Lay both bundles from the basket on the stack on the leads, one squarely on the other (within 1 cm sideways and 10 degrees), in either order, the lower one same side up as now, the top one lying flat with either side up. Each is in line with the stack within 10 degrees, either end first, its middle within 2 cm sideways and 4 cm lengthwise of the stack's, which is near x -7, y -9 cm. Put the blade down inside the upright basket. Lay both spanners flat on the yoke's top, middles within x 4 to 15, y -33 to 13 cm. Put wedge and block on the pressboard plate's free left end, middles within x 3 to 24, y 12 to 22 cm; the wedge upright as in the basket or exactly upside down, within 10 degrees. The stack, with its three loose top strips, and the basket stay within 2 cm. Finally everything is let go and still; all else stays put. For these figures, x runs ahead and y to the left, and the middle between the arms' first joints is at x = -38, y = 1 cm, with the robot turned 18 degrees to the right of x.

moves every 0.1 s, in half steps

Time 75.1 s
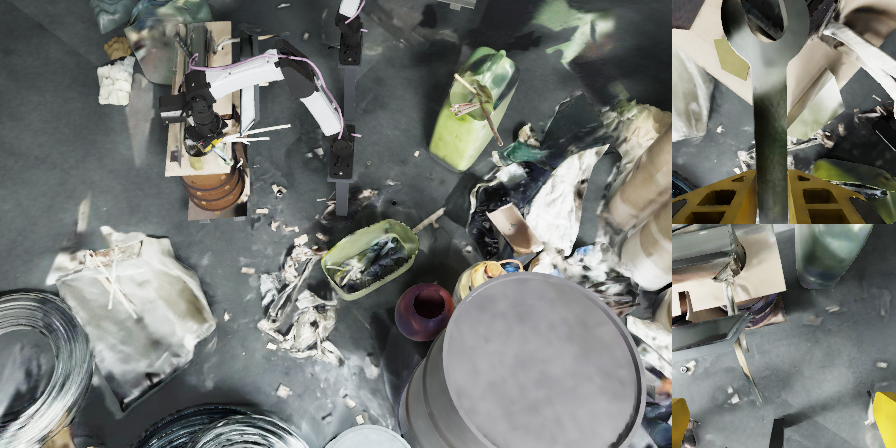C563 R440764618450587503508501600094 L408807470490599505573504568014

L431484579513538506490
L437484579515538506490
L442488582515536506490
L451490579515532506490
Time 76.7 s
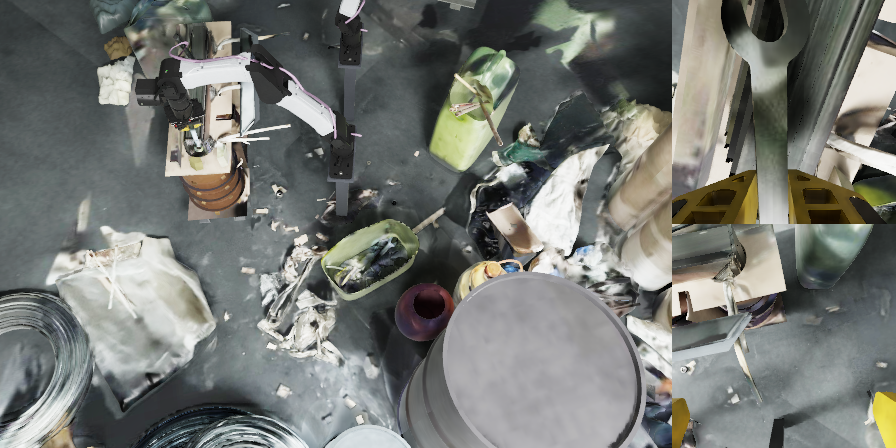C563 R440764618450587503508501600094 L390813492494598517592499538014

L490498521507504505490
L490494521507504505490
L490494521507504505490
L490492519507502505490
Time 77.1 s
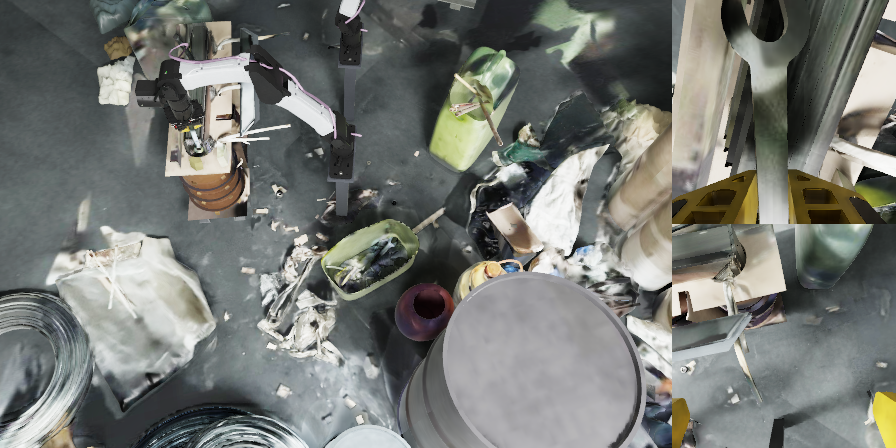C563 R440764618450587503508501600094 L390814492494598517593499538014

L490488521507502507490
L490488521507502507490
L490488521507502507490
L490488519507502507490
L490488519507502507490
L490488519507502507490
L490488519507502507490
L490488519507502507490
L492488517507502507490
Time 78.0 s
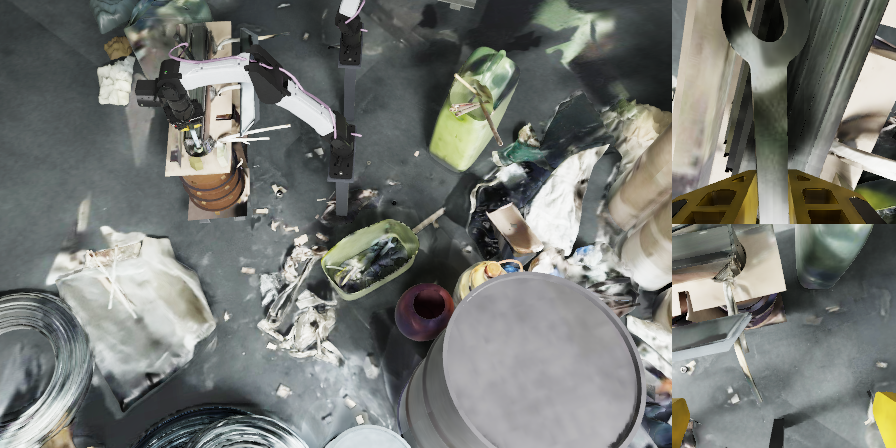C563 R440764618450587503508501600094 L390814493494598518593499537014

L492488513506502505490
L495490507
L498490504
L496490502
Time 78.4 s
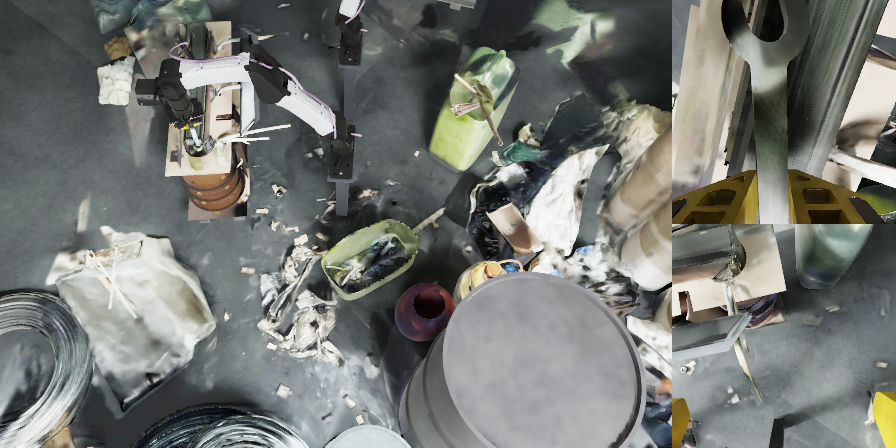C563 R440764618450587503508501600094 L389813494493598520593499537014

L496490502
L496490502
L496490502
L496490502
L496490502
L498492500
L500496500
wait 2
L502506504
L501514506
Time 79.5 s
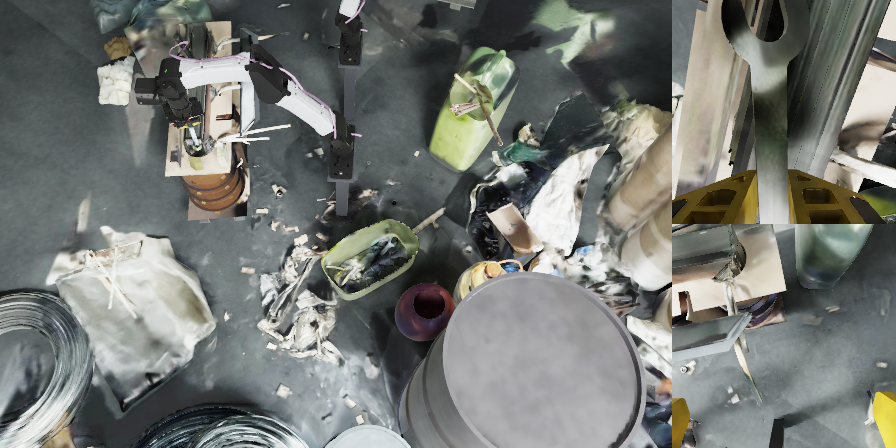C563 R440764618450587503508501600094 L389813495492598520593500537015

L503514506502500500515
L506512505500500500515
L504504500500500500514
L504502498
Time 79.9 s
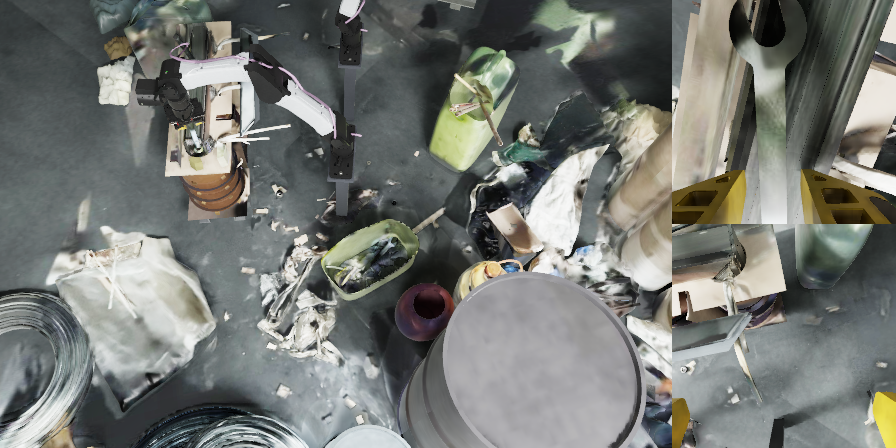C563 R440764618450587503508501600094 L389815495493597521593499536029

L504500498
L504500498
L512472485498496500500
L520444470498492500500
L532448445494486499500
L549460427492482497500
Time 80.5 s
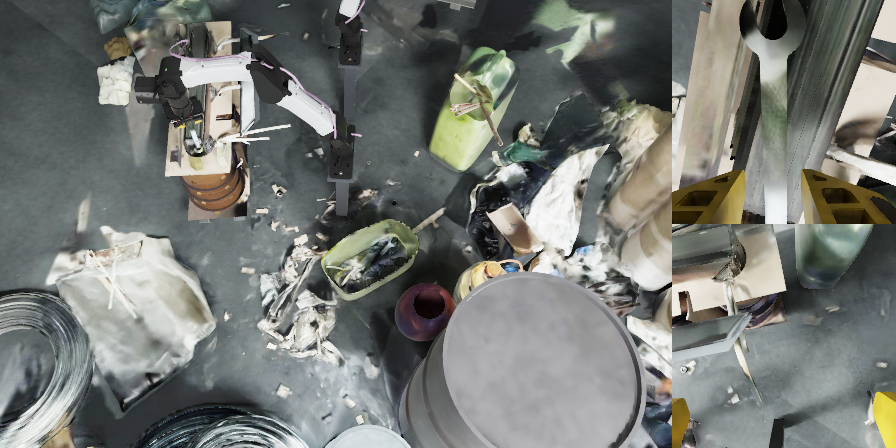C563 R440764618450587503508501600094 L390810493491597521592500538029

L562480413491478495500
L569498411489478493500
L564508415487480494500
L560512416484480496500
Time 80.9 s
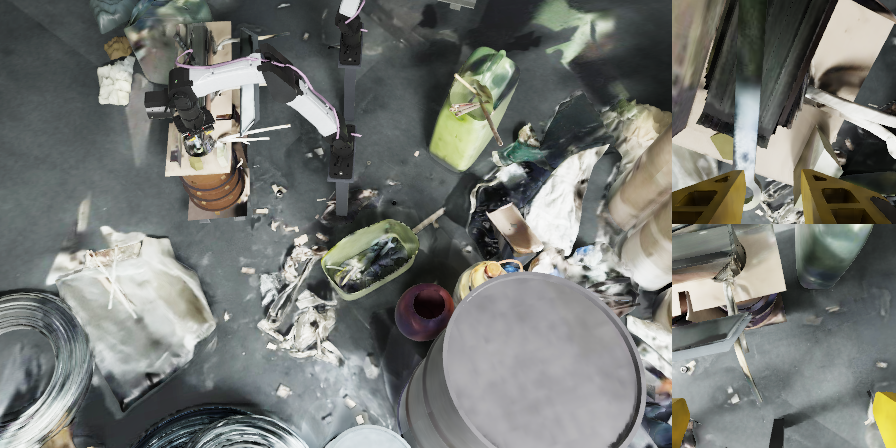C563 R440764618450587503508501600094 L400810481493598518587497548029

L560510418484480498500
L562508418482478500500
L564508419482478500500
L567508423482478500500
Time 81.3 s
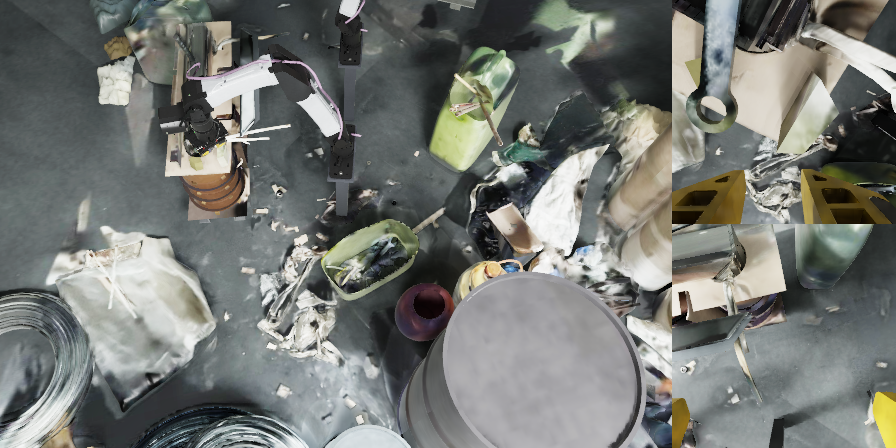C563 R440764618450587503508501600094 L410812470493599513582498557029

L571510426482478500500
L575514428482478498500
L576514432482476500500
L578514434480476500500
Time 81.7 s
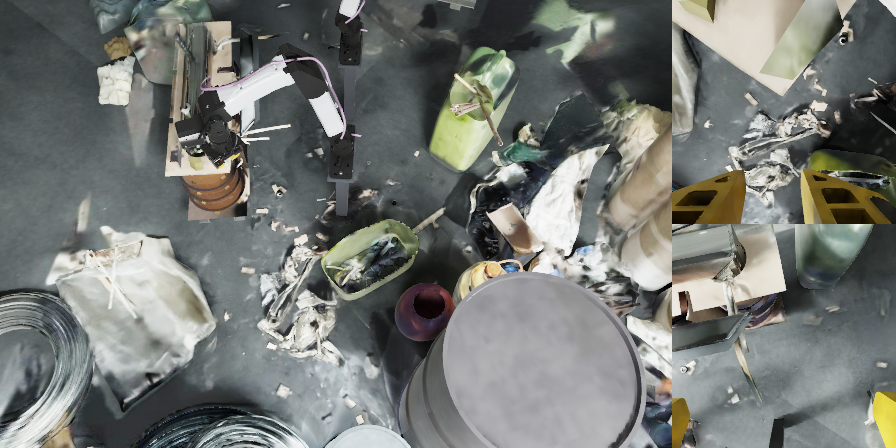C563 R440764618450587503508501600094 L419814462493599509576500565029

L581514439480476500500
L579518439482474500500
L579524439482472498500
L577528438484472498500
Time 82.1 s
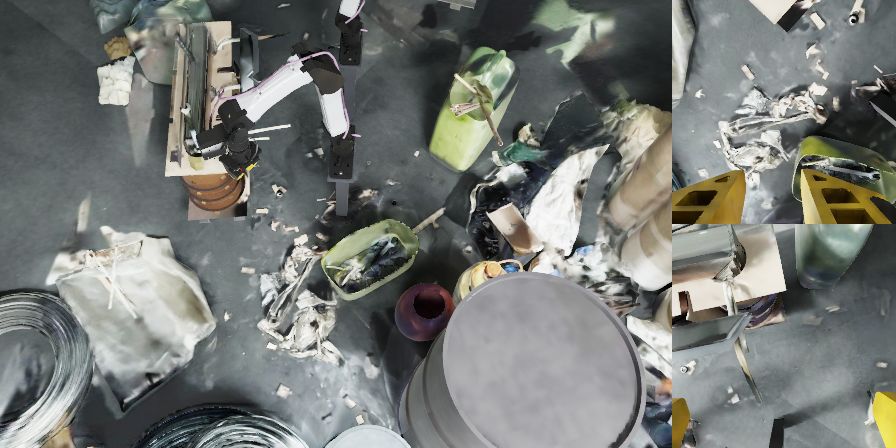C563 R440764618450587503508501600094 L433817453492600502566504575029

L572538438486470498500
L564544435486470498500
L560548432488470501500
L558550434488470501500
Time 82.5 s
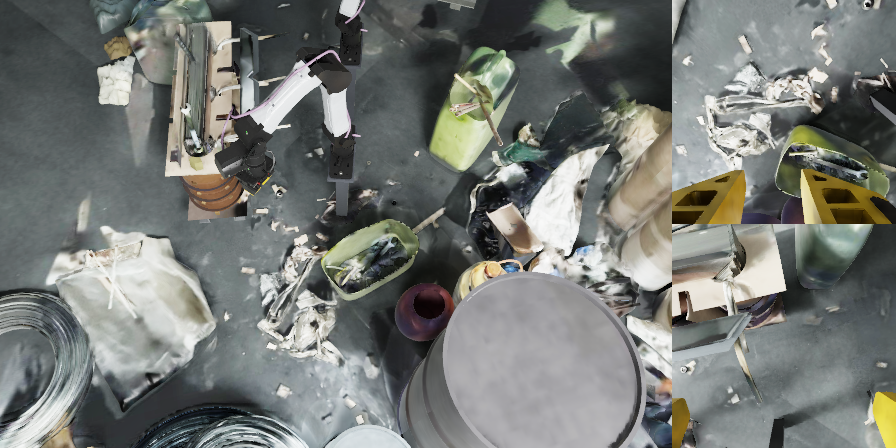C563 R440764618450587503508501600094 L443824445493600499553505584029

L560550434488470501500
L559548438488472501500
L563550441490472501505
L567552445490472501505
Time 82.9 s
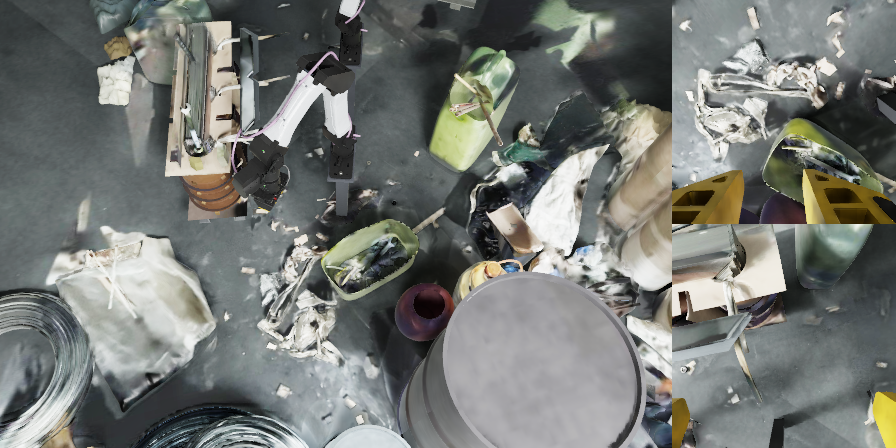C563 R440764618450587503508501600094 L452831436492600496539506592032

L566554447490474501500
L568556453492474501500
L569558456492474499500
L571562460494474499500
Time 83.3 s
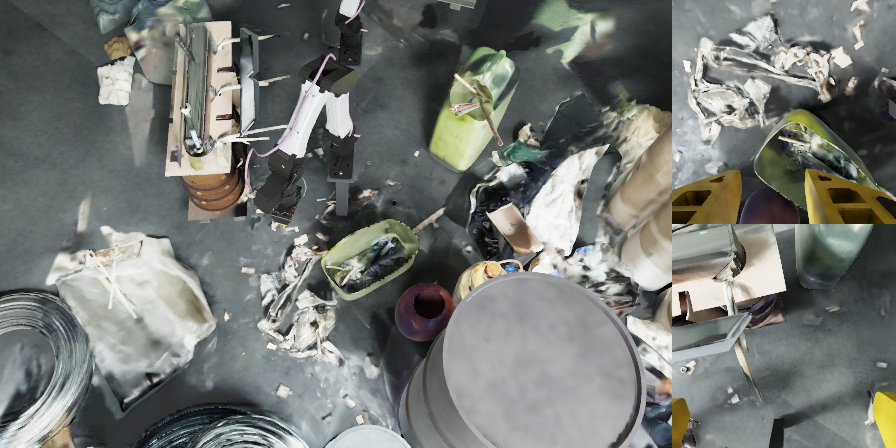C563 R440764618450587503508501600094 L461837430491599493526510596033

L572566466496474500500
L574566470496474500500
L573564474496474502500
L573564478498474502500
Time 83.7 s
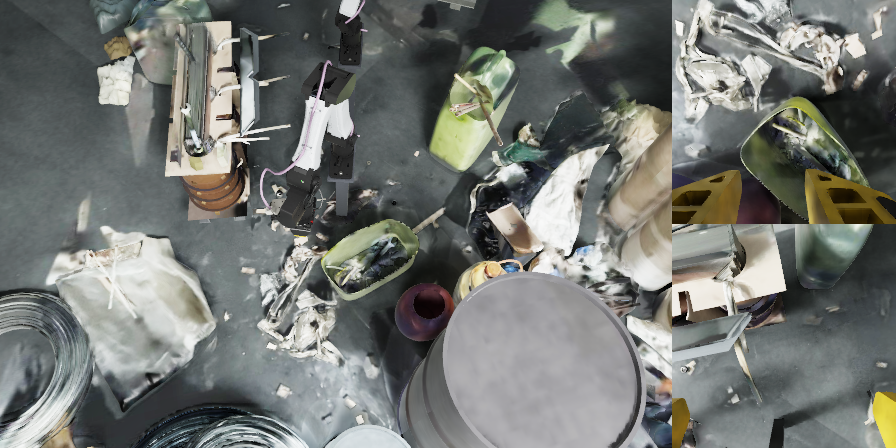C563 R440764618450587503508501600094 L474847424492599490509510599033

L572562482498474504500
L572562484498474504500
L574562490496474504506
L573562494496474504506
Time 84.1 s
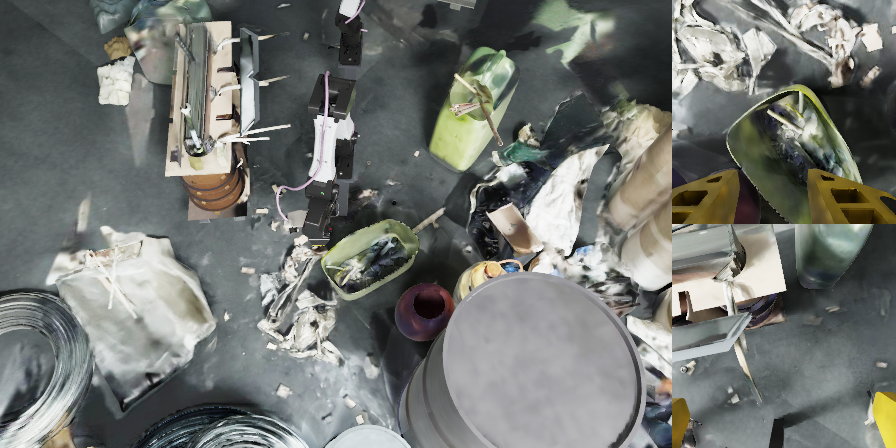C563 R440764618450587503508501600094 L486856421491599489493511599037

L573562496498474504500
L572562500498474504500
L574562502496472504500
L572560508496474504500
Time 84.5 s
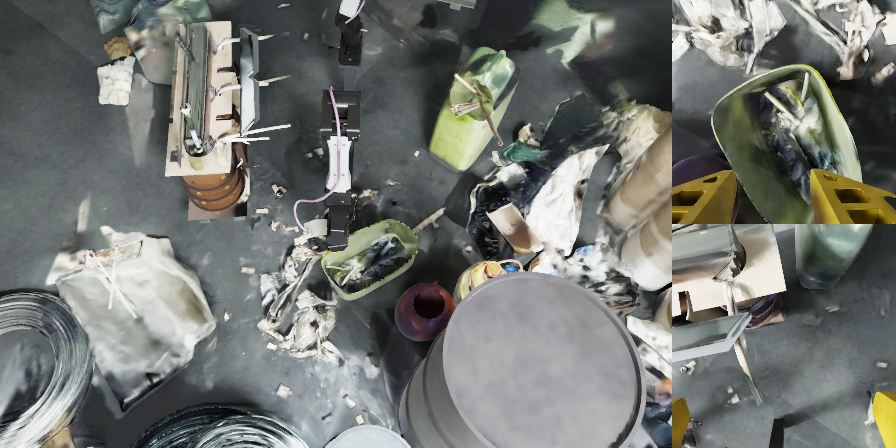C563 R440764618450587503508501600094 L496864420491599487479511597039

L571560512498474504500
L571560514498474504500
L570560518498474504500
L568560526497474506500
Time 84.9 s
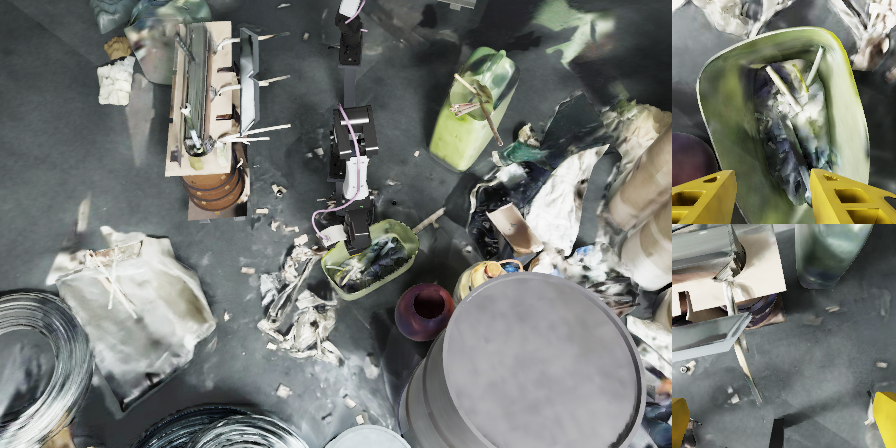C563 R440764618450587503508501600094 L510874422490598485462511592039

L565560530497474506500
L563558531497474506500
L562558535497474506506
L560558537497474506506
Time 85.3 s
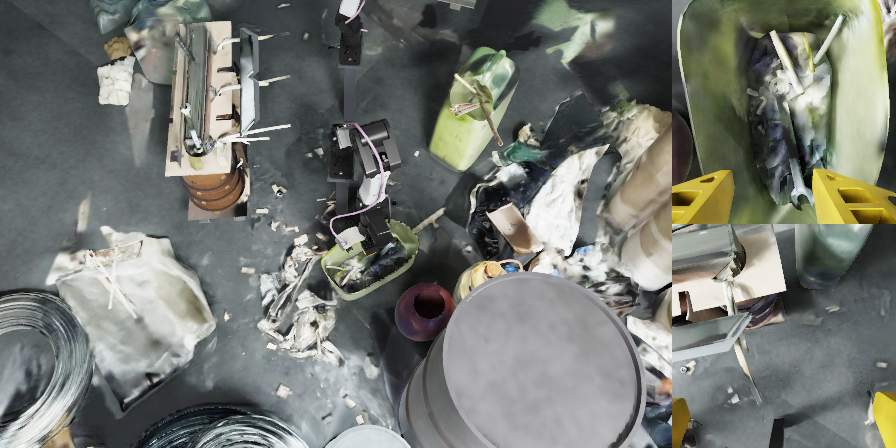C563 R440764618450587503508501600094 L521883426489598483447509584043

L560558535497474506500
L555562532498476504500
L549566530496478504500
L539564533498480504500
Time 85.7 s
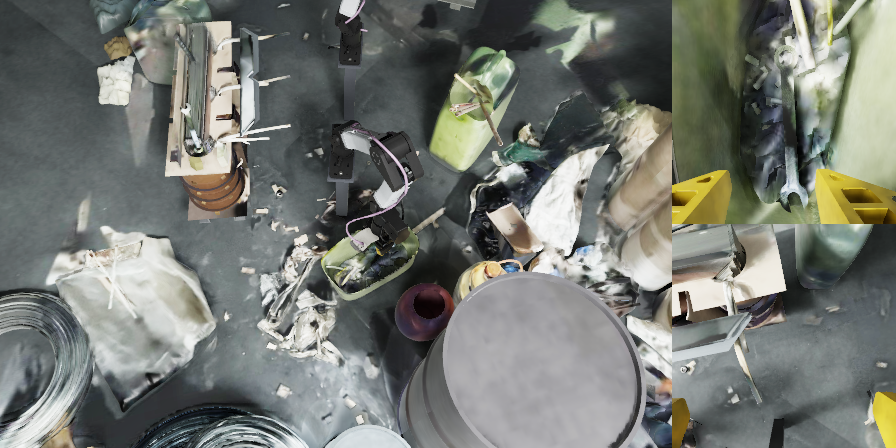C563 R440764618450587503508501600094 L531894430489597480435508575044

L523548529498486504500
L510542519498492502500
L501540512
L496544514
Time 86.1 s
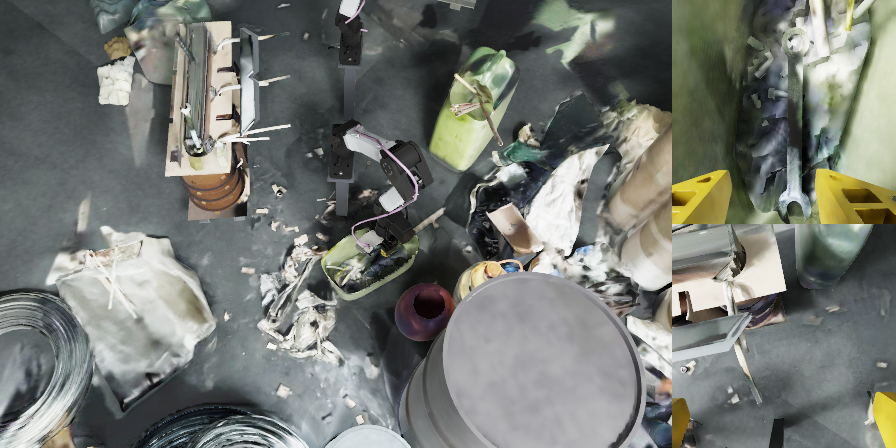C563 R440764618450587503508501600094 L534900431490597478432509572044

L494540517
L494532519
L494526519
L494524521
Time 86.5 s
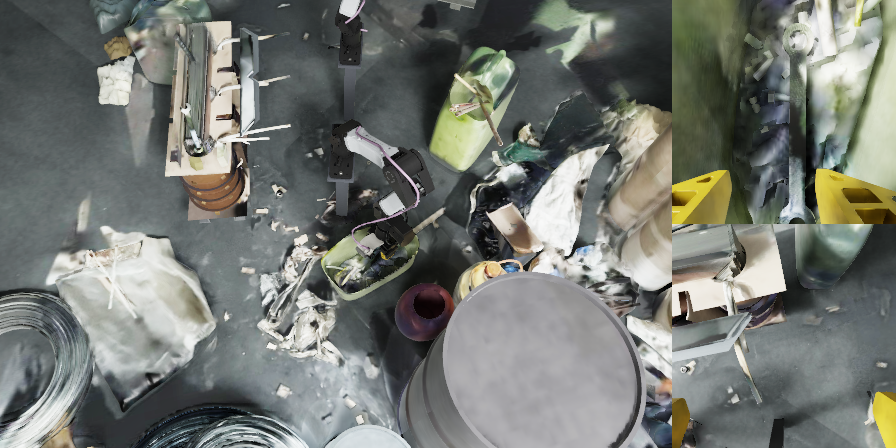C563 R440764618450587503508501600094 L534905431490597477432510573044

L491524523506496503500
L491524523506496503500
L489522525506496503500
L489516525506496503500
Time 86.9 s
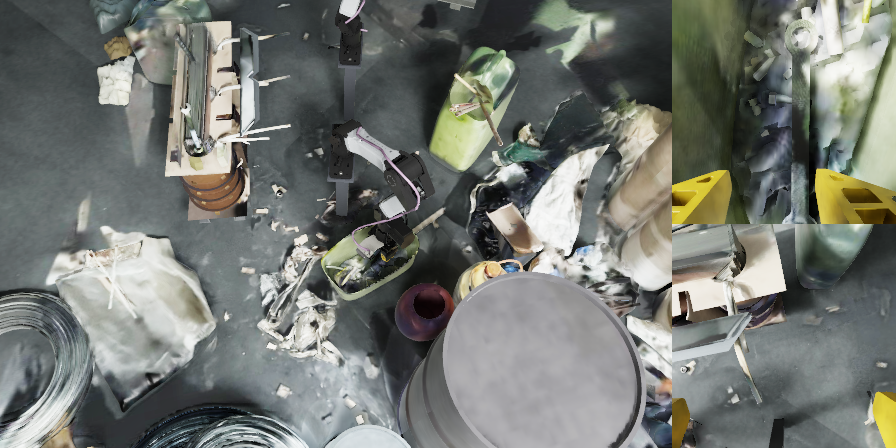C563 R440764618450587503508501600094 L534908431490597477432511572044

L489512527506496503500
L489508525506496503500
L489508525506496503500
L489508527506496503500
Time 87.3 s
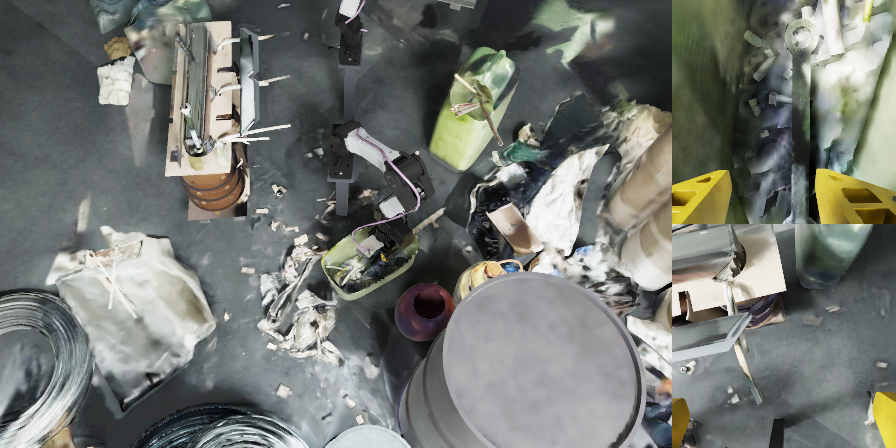C563 R440764618450587503508501600094 L535908430490597477432511572044

L487508527506498505500
L487508527506496505500
L487508527507496505500
L487508527507496505500
L487508529507496505500
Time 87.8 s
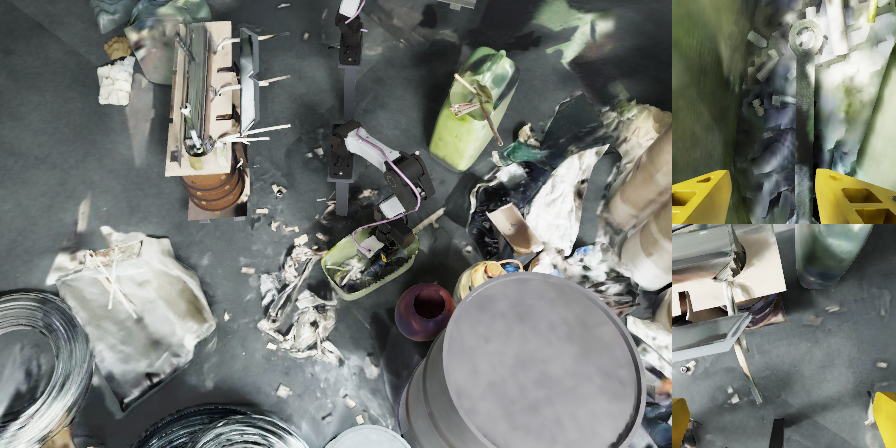C563 R440764618450587503508501600094 L535908430491597476432512572044

L485508528507498505500
L484508530507498505500
L484508530507496505500
L484508530507496505500
L484508530507496505500
L484508530507498505500
L484508530507496505500
L487506525506498503500
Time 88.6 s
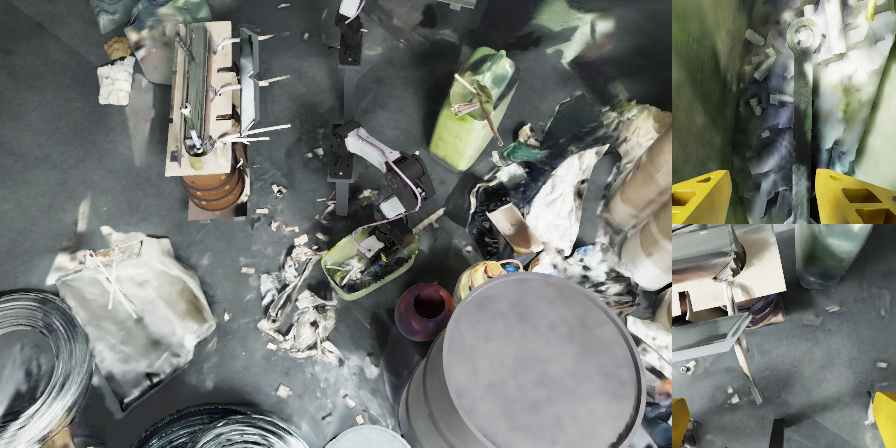C563 R440764618450587503508501600094 L535909430491597476432511572044

L490504521506498503500
L490504521506498503500
L490504521506498503500
L490504521506498503500
L490504521
L490504521506498503500
L490504521
L490504521
L492504519
L494504513
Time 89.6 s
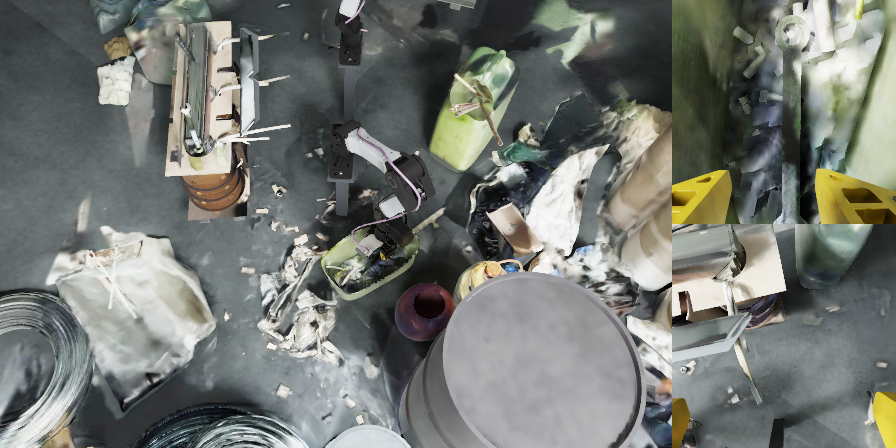C563 R440764618450587503508501600094 L534909432489597478431509572044

L499502506
hold
hold
L500528504
L500548504
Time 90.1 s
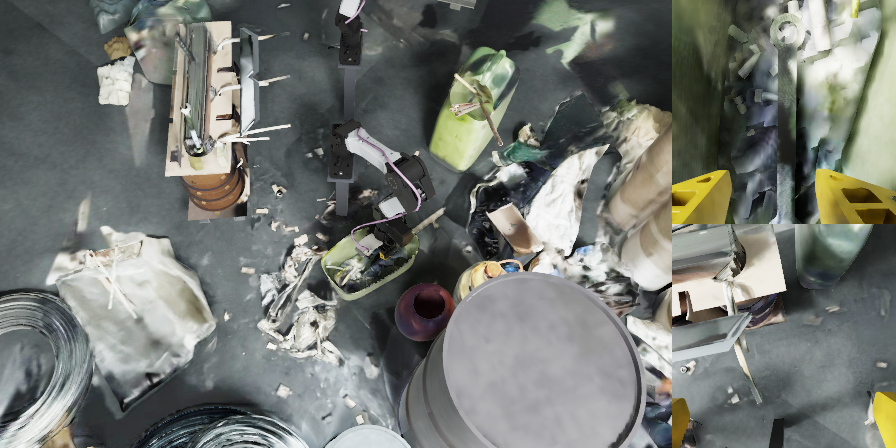C563 R440764618450587503508501600094 L533910433489597478431509572044

L497562508
L502552500
L509530491496498496500
L511522489496498496500
